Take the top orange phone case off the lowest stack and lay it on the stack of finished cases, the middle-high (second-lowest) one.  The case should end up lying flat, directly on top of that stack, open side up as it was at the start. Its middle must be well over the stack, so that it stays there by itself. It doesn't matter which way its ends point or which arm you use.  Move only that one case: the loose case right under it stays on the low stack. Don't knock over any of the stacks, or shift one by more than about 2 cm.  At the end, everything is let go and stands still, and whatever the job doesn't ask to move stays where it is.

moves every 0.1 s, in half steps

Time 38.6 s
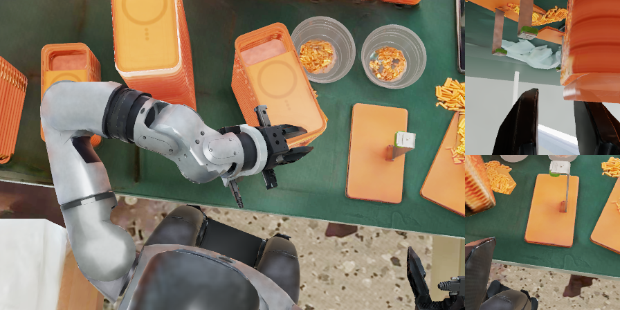C581 R571684249493561579600507503082e549660177 L529689286577559525466504594019e453665291

L494454511502494500500
L495432507
L497418503501496494500
L494420501500496492500
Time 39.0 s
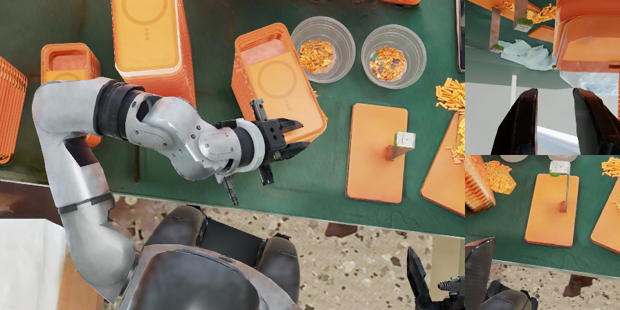C581 R571684249493561579600507503082e549660177 L527683286574562526466502594020e452659289

L497444503498496492500
L501464504500496492500
L505476505500496492500
L508476507502496491500
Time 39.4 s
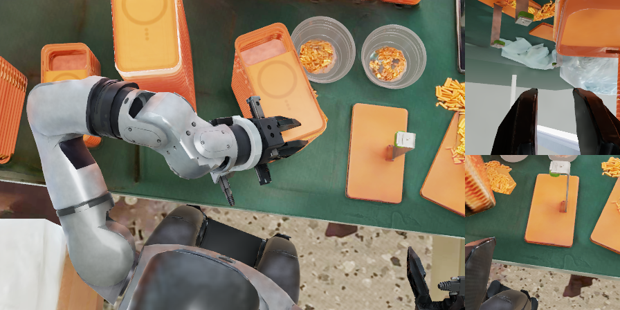C581 R571684249493561579600507503082e549660177 L526679286574563525465503594020e451656288

L508476507502496491500
L508476507502496491500
L507482505503496493500
L505488503
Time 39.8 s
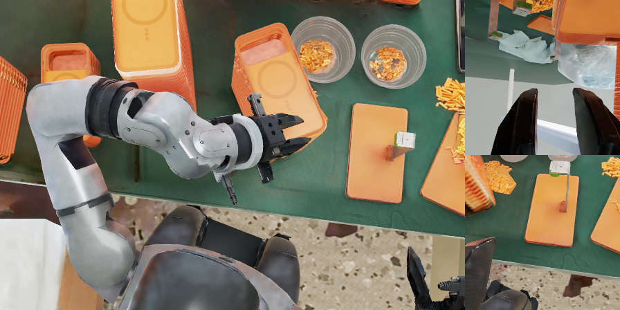C581 R571684249493561579600507503082e549660177 L527677286575560527464503593020e451656288

L502494502
hold
hold
hold
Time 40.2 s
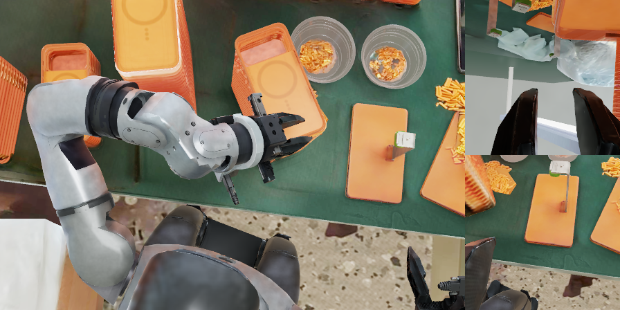C581 R571684249493561579600507503082e549660177 L527676287575560528464503593020e451656288

hold
hold
hold
hold
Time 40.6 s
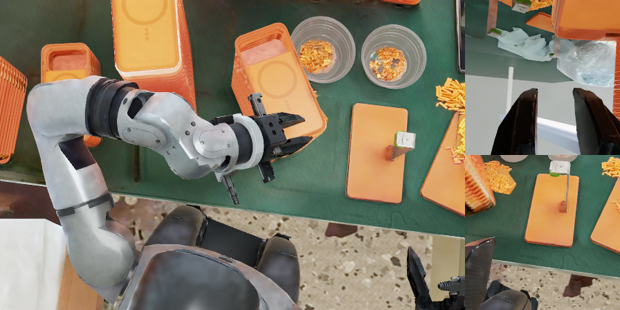C581 R571684249493561579600507503082e549660177 L527676287575560528464503593020e451656288

hold
hold
hold
hold
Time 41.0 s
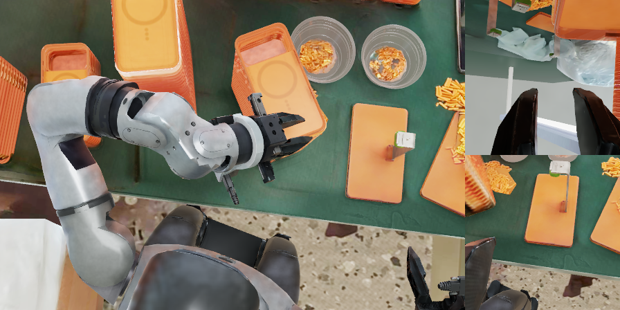C581 R571684249493561579600507503082e549660177 L527676287575560528464503593020e451656288

hold
hold
hold
hold
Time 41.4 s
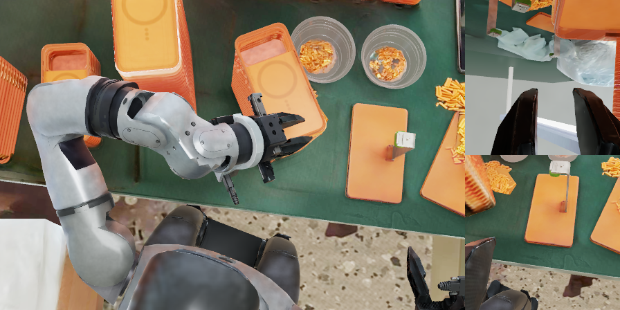C581 R571684249493561579600507503082e549660177 L527676287575560528464503593020e451656288

done
